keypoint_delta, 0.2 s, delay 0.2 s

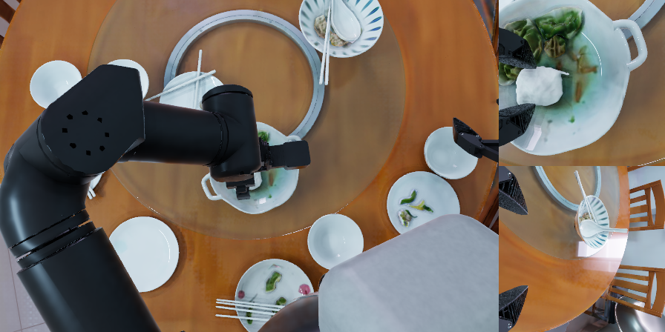R 431 787 272, -32 58 75, 92 0 39, 92. L -16 944 161, 3 100 1, 11 0 -99, 46. Camera 1002, 0 98 20, 100 0 0

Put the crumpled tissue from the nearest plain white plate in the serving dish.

L500504499501499483498499517
